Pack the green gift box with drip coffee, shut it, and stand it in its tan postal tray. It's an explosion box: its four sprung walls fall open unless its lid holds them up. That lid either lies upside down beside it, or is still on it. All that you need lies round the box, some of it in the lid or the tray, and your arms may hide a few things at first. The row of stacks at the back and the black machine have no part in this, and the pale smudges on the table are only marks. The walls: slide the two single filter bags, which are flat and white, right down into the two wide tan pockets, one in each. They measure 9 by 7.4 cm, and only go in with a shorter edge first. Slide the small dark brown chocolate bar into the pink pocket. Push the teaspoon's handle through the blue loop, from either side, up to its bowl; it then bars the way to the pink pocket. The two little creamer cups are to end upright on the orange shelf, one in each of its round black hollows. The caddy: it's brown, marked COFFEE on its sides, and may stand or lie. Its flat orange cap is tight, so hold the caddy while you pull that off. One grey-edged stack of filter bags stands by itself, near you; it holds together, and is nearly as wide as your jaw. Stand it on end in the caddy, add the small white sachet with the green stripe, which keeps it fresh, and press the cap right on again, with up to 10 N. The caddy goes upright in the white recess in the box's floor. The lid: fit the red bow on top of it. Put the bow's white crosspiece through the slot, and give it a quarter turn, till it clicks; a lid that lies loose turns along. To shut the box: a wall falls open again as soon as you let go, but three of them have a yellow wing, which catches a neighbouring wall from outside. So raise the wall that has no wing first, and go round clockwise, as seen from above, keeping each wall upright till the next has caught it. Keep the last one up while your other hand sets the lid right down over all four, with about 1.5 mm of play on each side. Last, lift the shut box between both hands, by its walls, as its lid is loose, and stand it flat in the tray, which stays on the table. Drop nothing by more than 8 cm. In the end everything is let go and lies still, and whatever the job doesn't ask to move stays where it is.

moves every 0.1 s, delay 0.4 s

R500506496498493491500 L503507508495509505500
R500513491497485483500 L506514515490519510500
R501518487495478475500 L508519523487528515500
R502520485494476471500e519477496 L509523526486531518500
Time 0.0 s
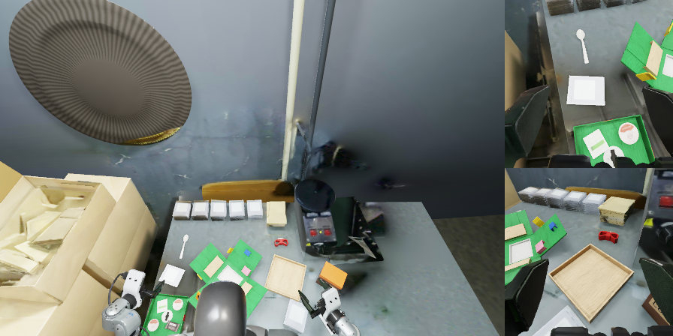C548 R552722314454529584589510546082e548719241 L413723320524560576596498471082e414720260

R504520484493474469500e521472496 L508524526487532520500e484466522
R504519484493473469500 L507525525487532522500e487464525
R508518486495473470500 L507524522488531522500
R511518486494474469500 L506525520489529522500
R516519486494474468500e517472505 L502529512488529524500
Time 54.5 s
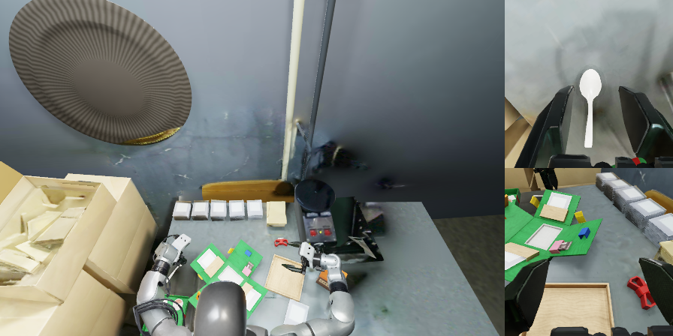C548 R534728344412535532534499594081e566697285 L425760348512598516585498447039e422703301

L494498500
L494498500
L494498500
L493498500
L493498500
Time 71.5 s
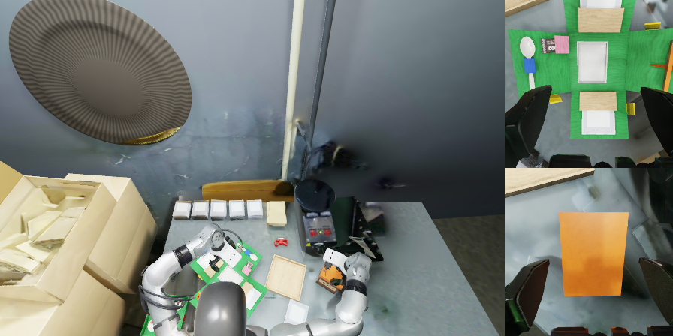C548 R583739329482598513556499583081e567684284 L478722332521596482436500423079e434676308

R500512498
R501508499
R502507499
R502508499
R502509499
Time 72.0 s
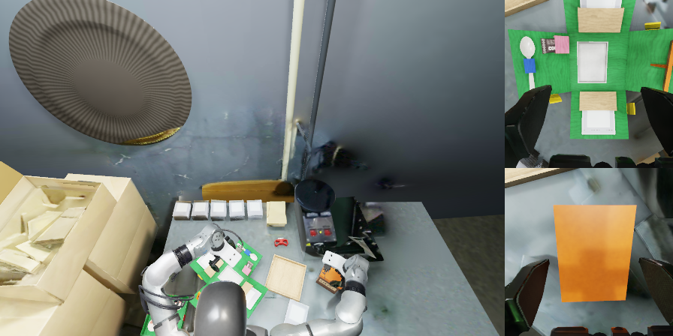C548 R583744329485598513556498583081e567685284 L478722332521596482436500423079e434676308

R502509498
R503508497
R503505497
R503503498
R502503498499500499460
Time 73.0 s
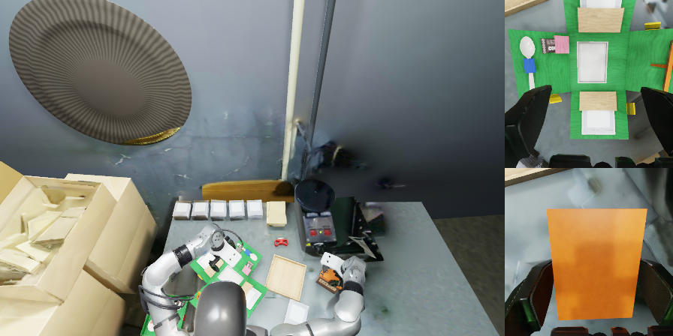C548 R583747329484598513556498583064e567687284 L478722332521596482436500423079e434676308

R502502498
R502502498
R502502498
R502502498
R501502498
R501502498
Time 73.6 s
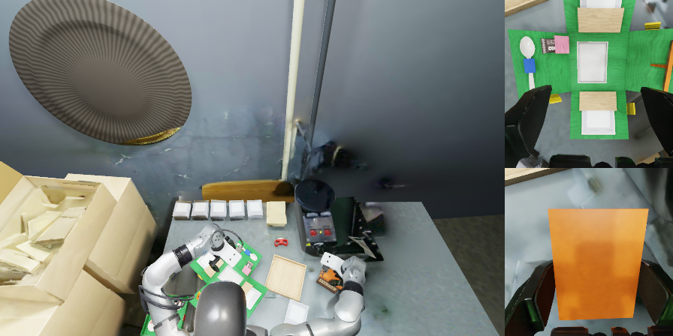C548 R583747329485598513556498583064e567687284 L478722332521596482436500423079e434676308

R501501498
R501502498
R501502498
R501501498
R501502498
R501502498
R501501498
R500497498499503500490
R500492498499506500490
R498493497500513500490
R495494499501519501490
R493496501502522502490
R492496502502522502490
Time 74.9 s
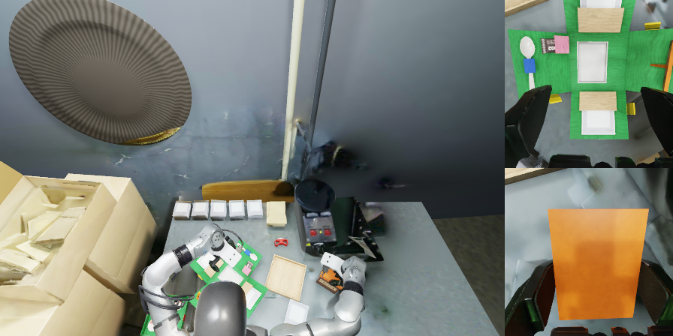C548 R584747328486598511558499581064e567687284 L478722332521596482436500423079e434676308

R494495500502522502490
R494495500502522502490
R494495500502523502490
R493495500502523501490
R493495500502522501490
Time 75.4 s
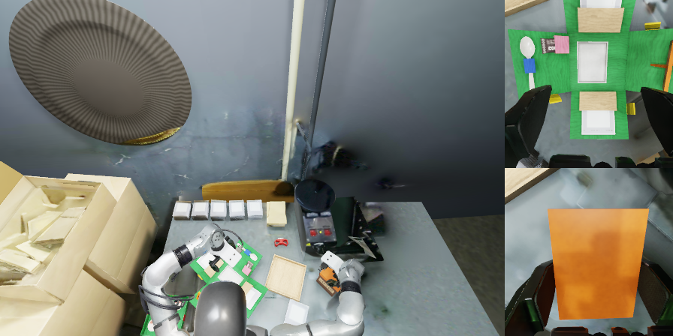C548 R582746327491599515580499560064e567683282 L478722332521596482436500423079e434676308

R493495501502522502490
R494497502502514502490
R496499503502507501490
R496502505
R497503504
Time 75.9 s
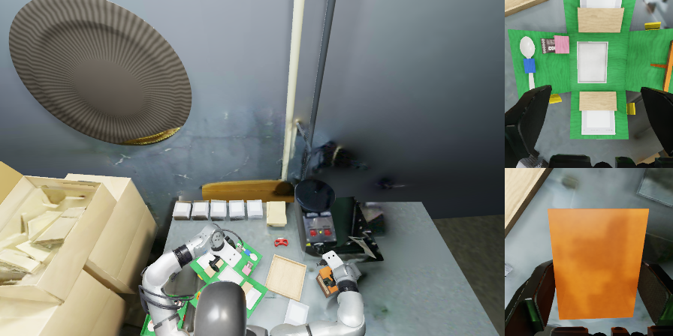C548 R581746325497598517595498530064e567682281 L478722332521596482436500423079e434676308

R496502503
R496501503
R496501502501499502519
R496501502501499502519
R496501502501499502516
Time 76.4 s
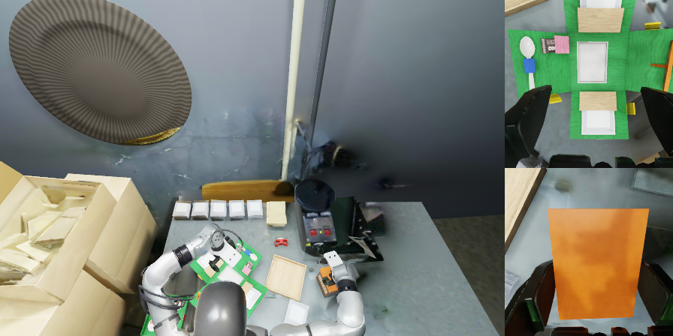C548 R581747325498598518597497524064e567682282 L478722332521596482436500423079e434676308

R497499502
R497499502
R497499502
R497499502
R497499502
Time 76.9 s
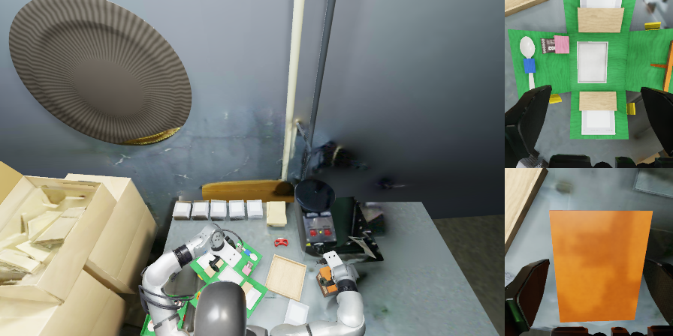C548 R581747326498598519597498524081e567682282 L478722332521596482436500423079e434676308

R497499502
R498499502
R498499502
R498499501
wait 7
R501486499
R501473499501499501500
R500472499504496506500
R500480500506492510500
R501484502510490512500
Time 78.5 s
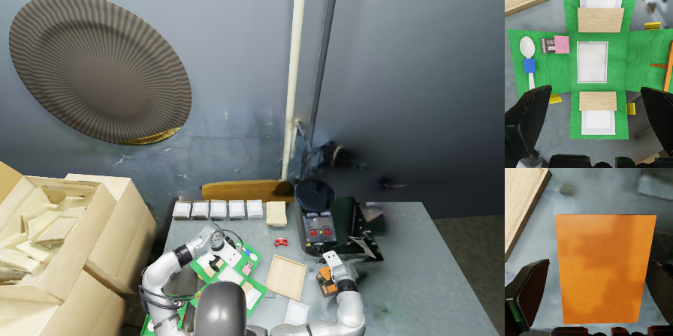C548 R580746326497598519597499525081e567681281 L478722332521596482436500423079e434676308

R502485502511490514500
R503484501514490515500
R505484500516491516500
R509484497522493517500
R511484495526495518500
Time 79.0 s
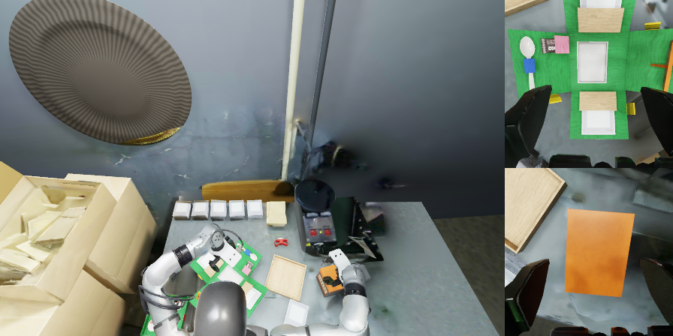C548 R580737325481594527593509535081e566676278 L478722332521596482436500423079e434676308

R512487491530499518500
R514488488533502516500
R514494484531509510500
R512495485531514505500
R503494495527514499500
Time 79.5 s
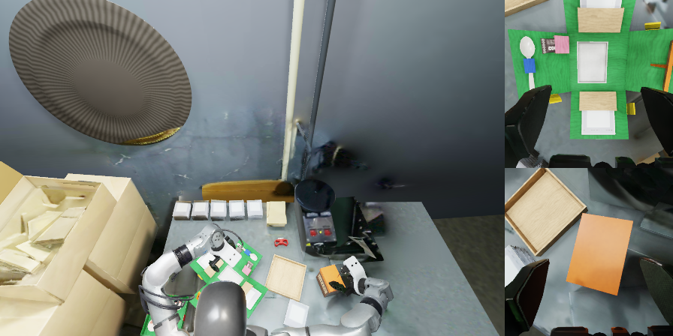C548 R583732322453573550585521548081e567679273 L478722332521596482436500423079e434676308

R500499497522515496500
R498507492513515493500
R498513487508517492500
R497518493504512493500
R495523497501507496500e498514483
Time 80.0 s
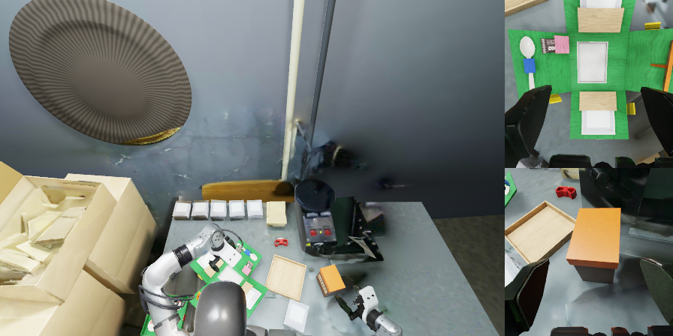C548 R586734312462547580592511537081e569686262 L478722332521596482436500423079e434676308

R498519496498504498500e498513486
R500512494496501499500
R501505496
R501505494
R501504494
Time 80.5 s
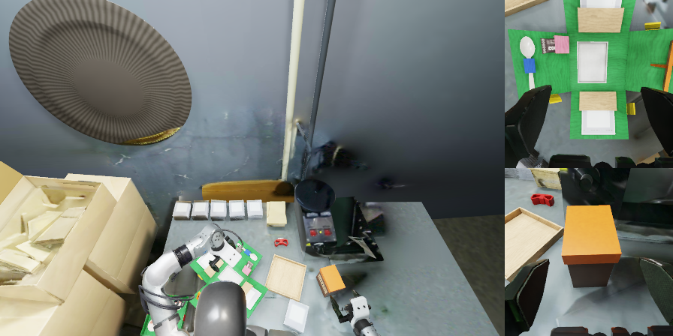C548 R585740312480542589598501522081e569687256 L478722332521596482436500423079e434676308

R501504494
R501504494
R501505494
R501505494
R501505494
R501505493
R501505493
R501504494
R501504494
R500508499499500500500
R497512506500498500500
R497516509
R497518507
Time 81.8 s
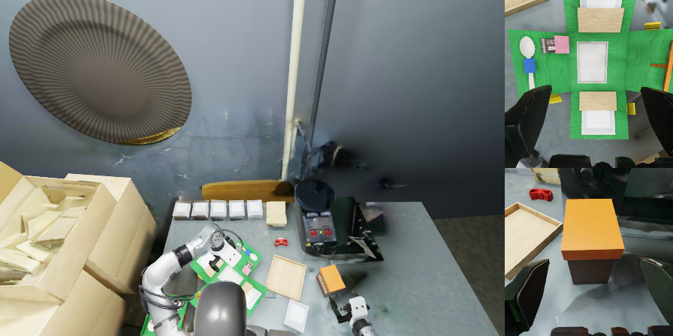C548 R585741311480543588598501522081e568689255 L478722332521596482436500423079e434676308

R498518506
R498518506
R499512503
R499511503
R499510505
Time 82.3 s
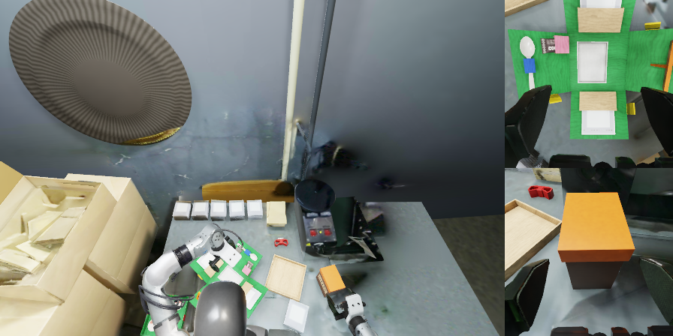C548 R583746316478542588597501524081e568695256 L478722332521596482436500423079e434676308

R498510506
R499507503
R499506502
R499505503
R499506504
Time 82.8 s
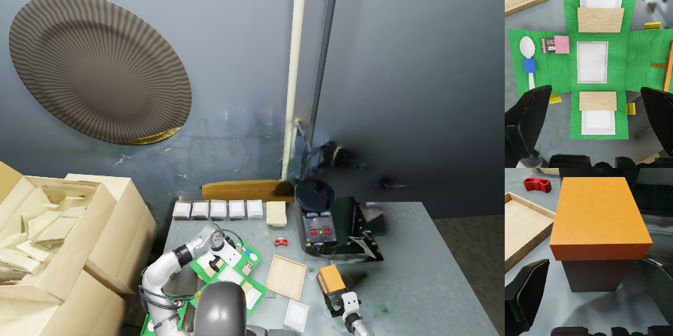C548 R583751318478542588597501524081e568699258 L478722332521596482436500423079e434676308

R499506504
R499507504
R499504503
R499502502
hold
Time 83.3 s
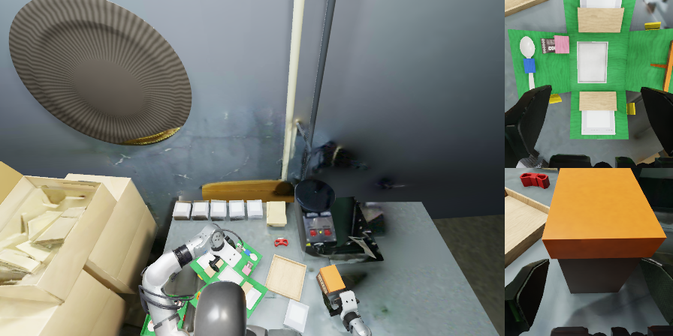C548 R582754319478543588597501524081e567702259 L478722332521596482436500423079e434676308

R499499502501499500460
R499499501501500500460
R500499501501500500460
R499498502501499500460
R499499502500499500460
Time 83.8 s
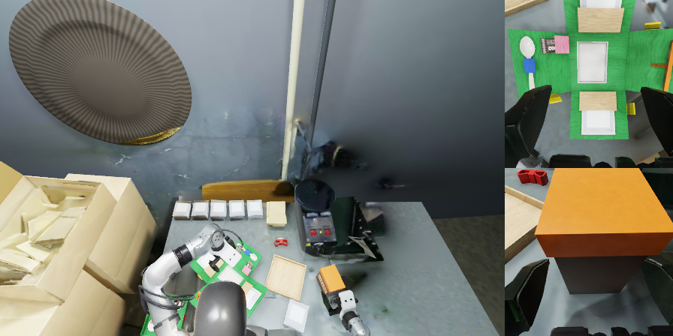C548 R582755320478543588597501524068e567703259 L478722332521596482436500423079e434676308

R499499502500500500460
R499499502
R499498502
R499499501
R499499501
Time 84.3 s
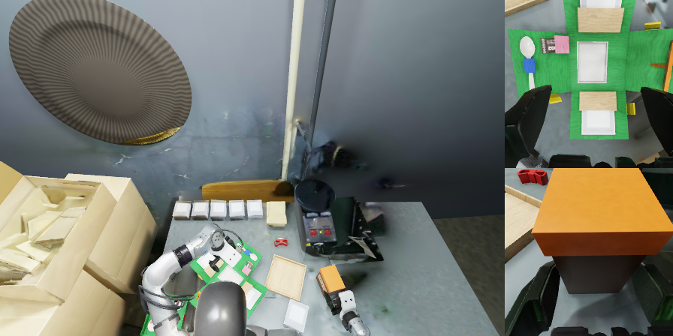C548 R582755320478543588597501524058e567704259 L478722332521596482436500423079e434676308

R500499502
R500499502
R500499501
hold
R499498502
R499499502
R499498502
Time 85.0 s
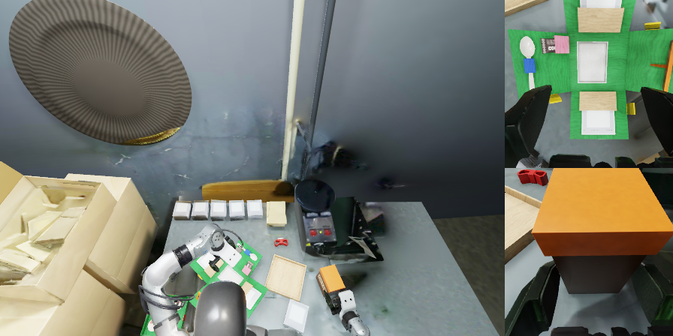C548 R582755320478543588597501524058e567704259 L478722332521596482436500423079e434676308

R499499501
R499499501
R499484501
R499469502
R485467507507497506490
R471473514515495512490
R456477514516489518490
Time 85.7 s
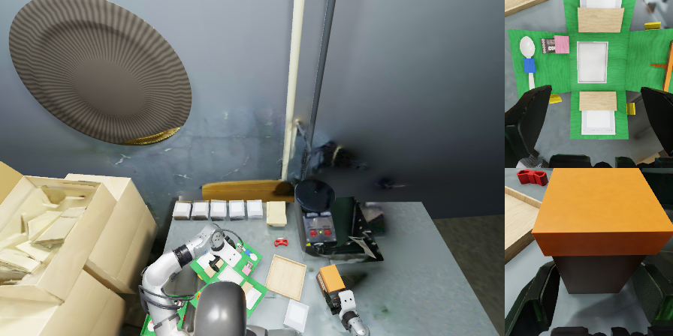C548 R582755319478545587597501524058e567702259 L478722332521596482436500423079e434676308

R449476513514485519490
R440473514509477518490
R436472514504471516490
R435474512498468510490
R436476510494467506490e503485521
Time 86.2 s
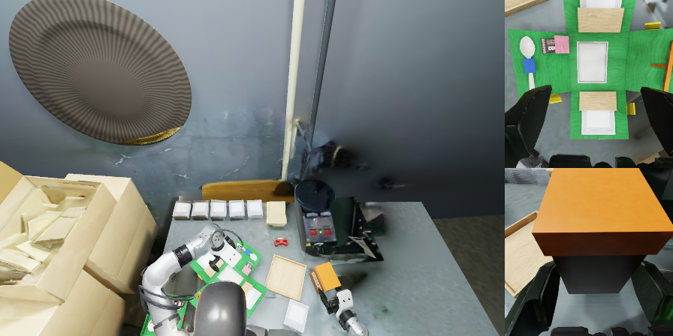C548 R567744322458527587591515539058e568697259 L478722332521596482436500423079e434676308

R437482506492470500490e502485520
R438485505493473497490
R442489504496478494490
R445492503497482494490
R449498500498487493490
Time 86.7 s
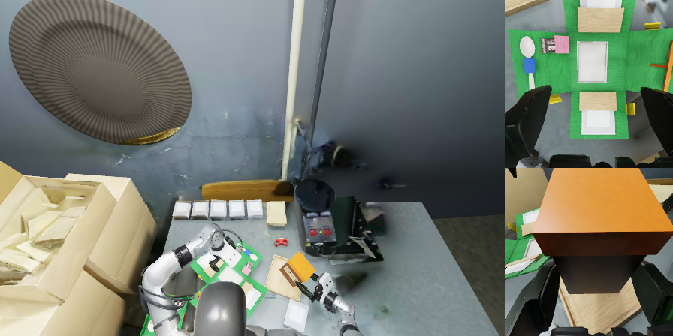C548 R543736327424524560565527571058e569694265 L478722332521596482436500423079e434676308

R450499499500491493490
R452502498503494493490
R452502498504496494490
R455503498505498495490
R458503497506500495490
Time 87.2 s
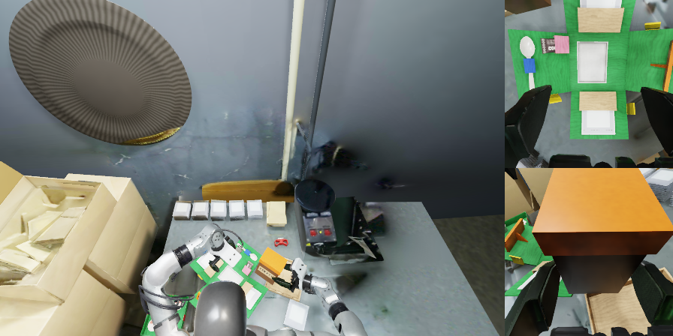C548 R520733329415535539549526583058e569692273 L478722332521596482436500423079e434676308

R461504496507501495490
R462502497508502495490
R464501497508503496490
R466501497508503496490e487529510
R469500497508503497490e486528508
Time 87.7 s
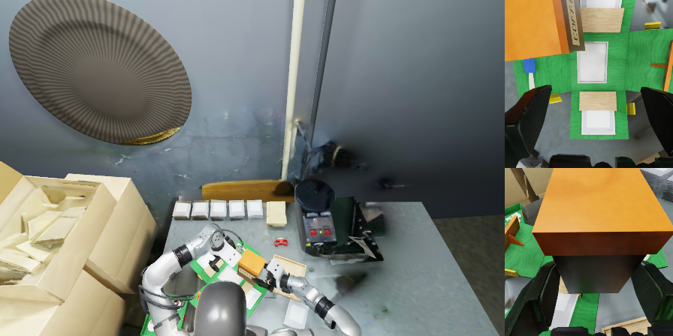C548 R502737329419541541552517584058e567699277 L478722332521596482436500423079e434676308

R473499498509503497490
R476498499509503497490
R475497498508503498490
R480502499507502499490
R485507499506500500490
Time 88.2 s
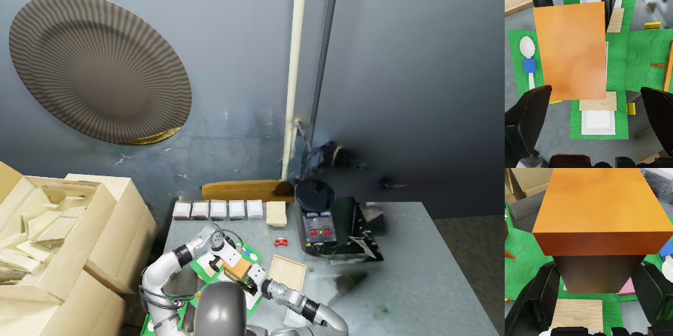C548 R489741329425543551559507581058e562711281 L478722332521596482436500423079e434676308

R491504501505499501490
R493496501504499502490
R493490500503498503490
R493488499503498503490
R493488499503498503490
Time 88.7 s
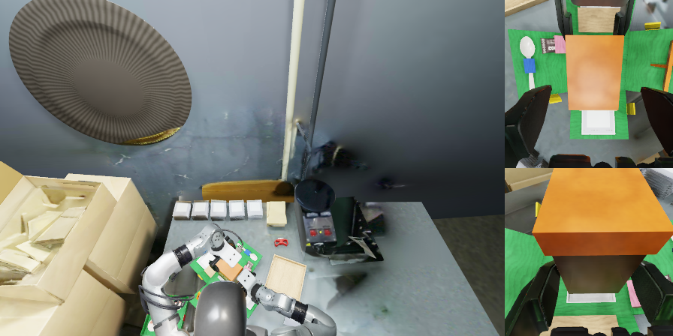C548 R484747329430544556563500578058e557717283 L478722332521596482436500423079e434676308

R493488499503498503490
R492488499503498503490
R493488499503498503490
R494491500503499503490
R495491501503499503490
R495491501503499502490
R496492500502499502490
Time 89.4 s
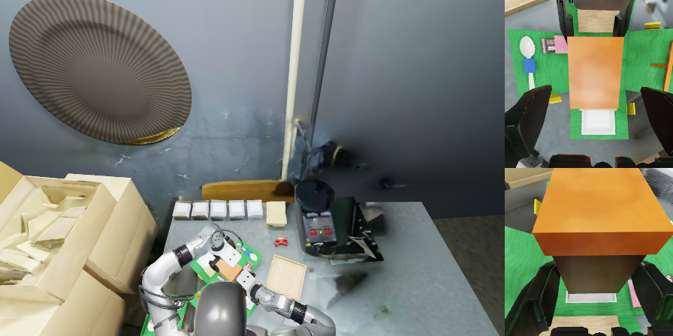C548 R483747328430544556562500578058e557718282 L478722332521596482436500423079e434676308

R496493500
R495492500502498502490
R495492500502498502490
R495492501502499502490
R496492501502499502490
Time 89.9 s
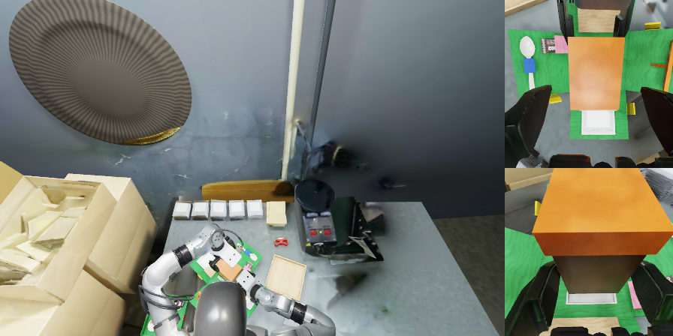C548 R483746328430543556562500578058e557718282 L478722332521596482436500423079e434676308

R496492501502499502490
R496492501502499502490
R496492501502499502490
R496492501502499502490 L498506500
R496492501502499502490 L497513500501499500500
R496493501502499502490 L498518499
R497495501 L500519498
R498497500 L500513499
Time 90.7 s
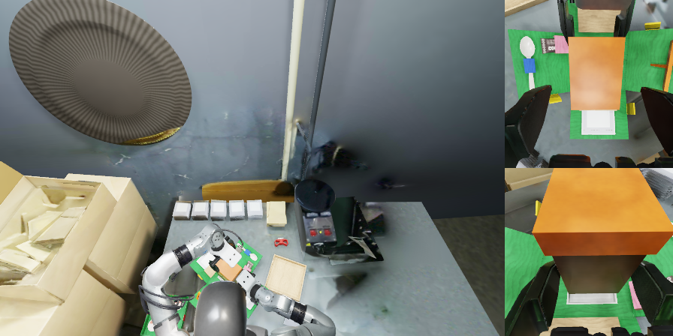C548 R483746328429543556562500579058e557718283 L478723332522596482437500423079e434677308

R498497500 L501512499
R498498500 L501512500
R499498500 L501512499e503499501
L500508500e503496501
R499498500 L501506498
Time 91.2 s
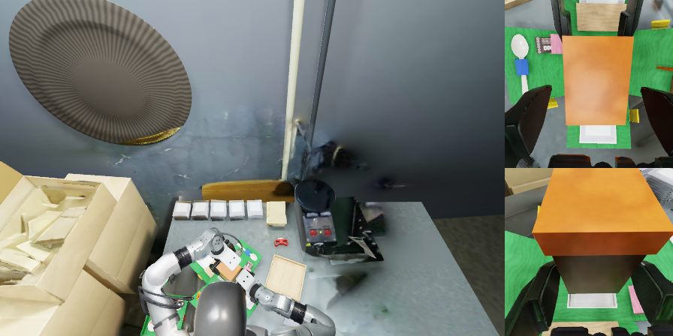C548 R483745329429542556562499579058e557718283 L478729332522596483437501422079e433679308

L501506498
L502506499
L502507498
L501508498
L500506499
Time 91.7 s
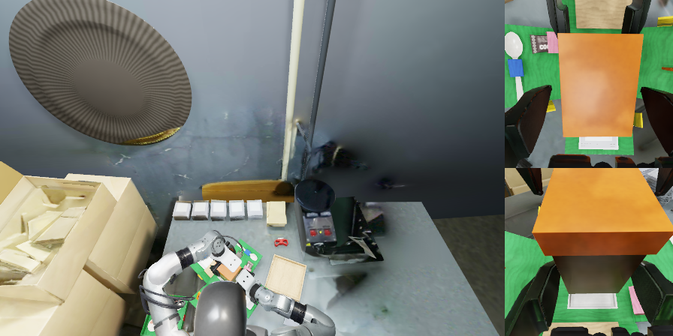C548 R482745329428541556562499579058e557718283 L478733332522596484437501422079e434679308

L500504499
L500502499
L500501499499500500460
L500501499499500500460
L500501500500500500460
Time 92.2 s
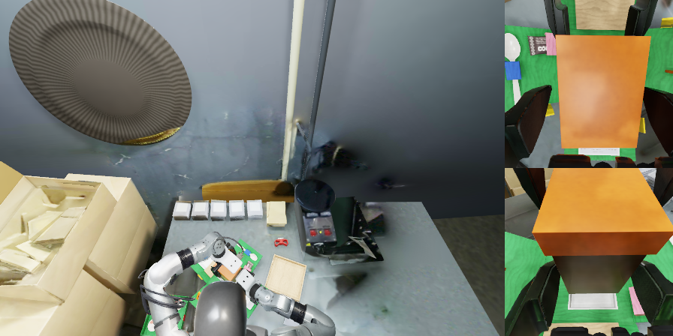C548 R482744329428541556561499579058e557718283 L479735332522596483437501422079e434680309

L500501500500501500460
L500501500500501500460
L500501500500500500460
hold
hold
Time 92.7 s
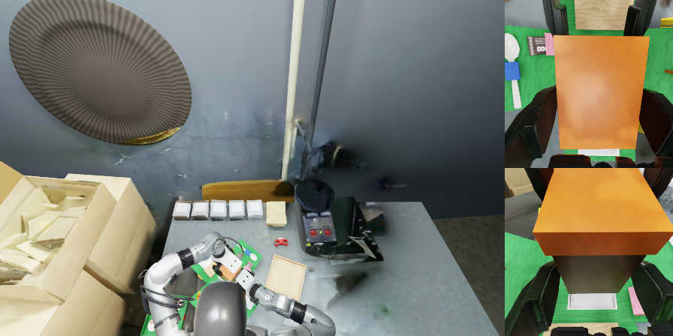C548 R482744329428541556562499579058e557718283 L479735331522596483437500422063e434680309

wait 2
L500493500
L500485500
L499477501
R501503499 L498473502
R503507499499501497490 L498471504
R504509499498501497490 L497469505
R502504500 L498479504
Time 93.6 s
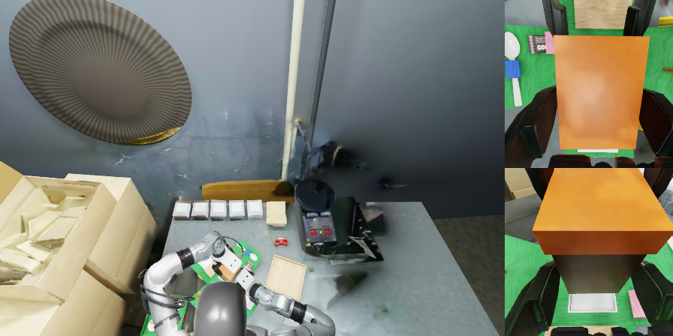C548 R481742329427538557561500579058e557718283 L478732331521596483438499422063e434679308

R501501501 L500490501
L501495500
L501496500
L501496500
L501496501
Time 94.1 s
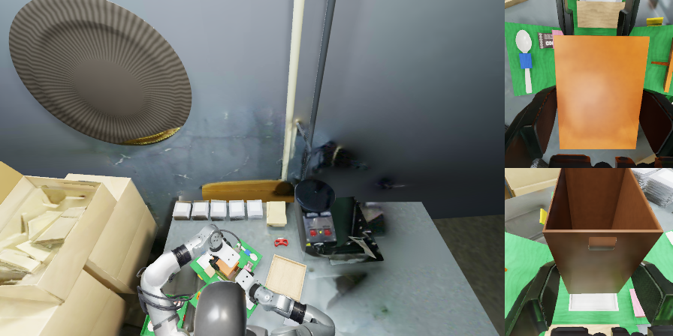C548 R482744328428541556561499579058e556718283 L477724333521596483438500422063e433675307

L501496501
L501496500
L501496500
L501496500
L502496500
L502496500
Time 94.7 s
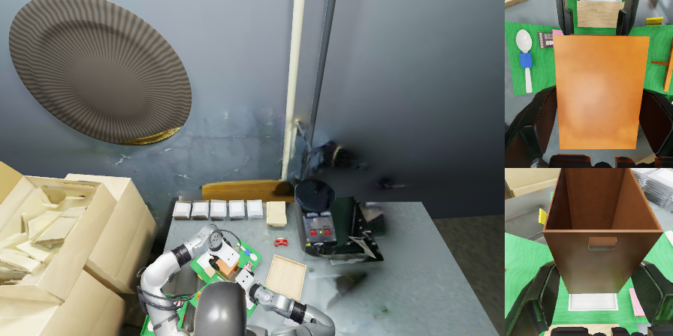C548 R482744329428541556561499579058e557718283 L476724333521596483438500422063e432675306

L502496500
R503503500493500500490 L490488498499494497490
R505506500485500500490 L478480497499486495490
R506508500479500499490 L468481494499481495490
R506507500478500499490 L467487492500481495490
R505505499485500500490 L465495491501481495490
R504503499493500500490 L464501491502481495490
L477503493501488497490
R501503501 L478508493501489498490
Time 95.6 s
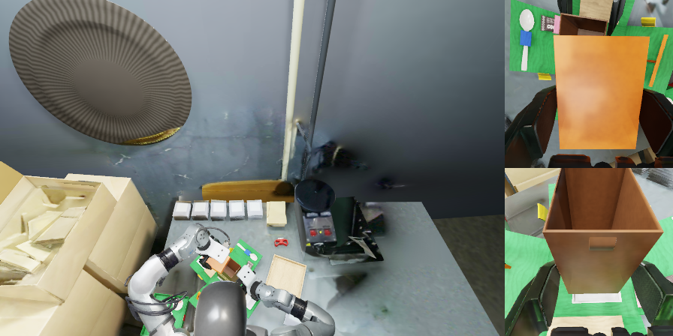C548 R483746329428551548562515577058e557717285 L466717332530595488456503410063e424674300

R501506501 L472512494502487498490
R501506501 L474511494501488498490
R501506501 L475515495501489498490
R501507501 L472519496502487498490
R500507500 L473517496501487498490
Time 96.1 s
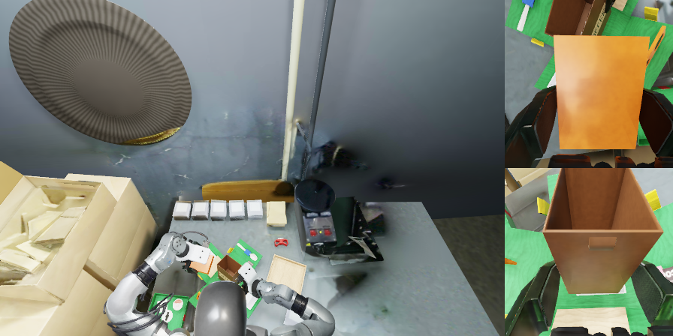C548 R484748328428554544562520576058e557716286 L452718330538592501481509402063e414675288

R500504500 L475519497501488499490
L472523498501487499490
L472523498500487499490
R501501503 L474525500499488499490
R500501505 L474529502498487499490
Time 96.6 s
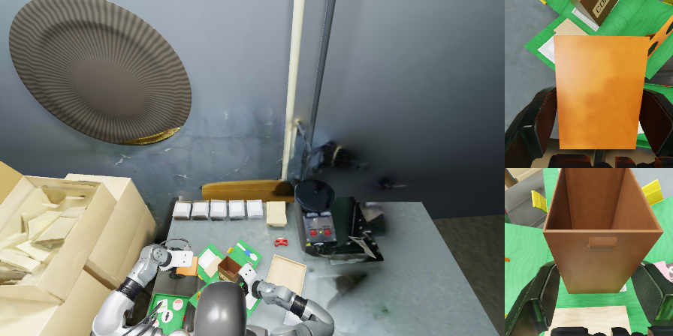C548 R484751328428553545562520576058e556717285 L440724329540591511501512401063e410678278

R500501507 L473531502498486499490
R500501508 L476532505497486500490
R500501508 L479534507495487501490
R501501507 L481533507494488502490
R501503504503501499490 L483531508493489503490
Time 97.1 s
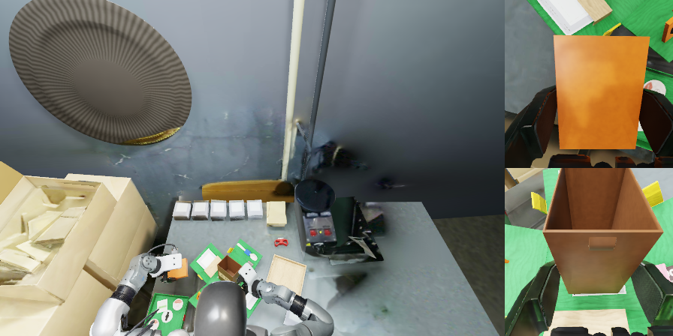C548 R484751330428553544561520576058e556717286 L427736330538591519522511403063e409681277

R501504501506501499490 L486528509493491503490
R502505499508501499490 L489524508494492503490
R502505498508500498490 L489520505495493502490
R502505498508500498490 L492517502496495502490
R501505498507500498490 L494515501497496501490
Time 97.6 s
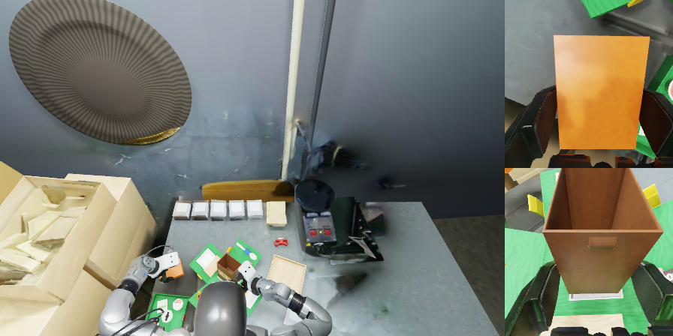C548 R483751331427551546561518577058e555718286 L421750334532593516536504407063e410685284

R501504498505501499490 L496512500498497501490e501510503
R502504499504501499490 L497510500
R502505498505500499490 L497504502
R501506497507500498490 L498500502
R501506497508500498490 L498501498
